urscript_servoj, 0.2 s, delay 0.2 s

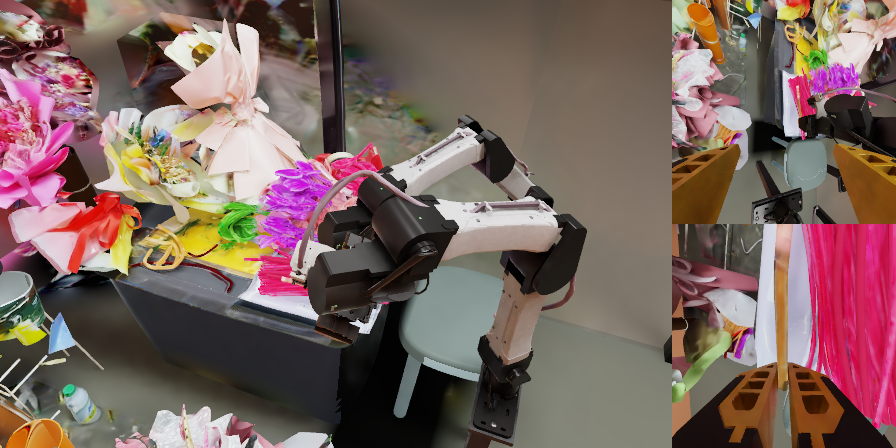R joints 50 134 121 -61 2 39, 337 169 86, 20 19 -96, 21 -97 -15, 7. L joints 43 92 109 -94 40 30, 288 351 320, 56 -35 -75, 1 -90 43, 94. Camera 99 824 931, 27 -68 -68, -93 -36 -1
servoj([0.8798, 2.3385, 2.1071, -1.0632, 0.0428, 0.6787]) # right
rq_move(236) # right
servoj([0.7498, 1.6073, 1.8950, -1.6351, 0.6991, 0.5224]) # left
rq_move(0) # left

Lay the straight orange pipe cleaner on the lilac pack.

servoj([0.8691, 2.3920, 2.1868, -1.1085, 0.0343, 0.6857]) # right
rq_move(255) # right
